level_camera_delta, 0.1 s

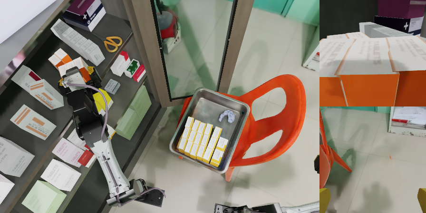R 548 952 169, 17 54 82, 98 3 -22, 94. L -383 726 456, -39 4 92, 92 0 39, 85. Camera 1251, -10 91 39, 99 11 0

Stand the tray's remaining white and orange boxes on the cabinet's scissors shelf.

R500500500500500500500 L490507507499498500495
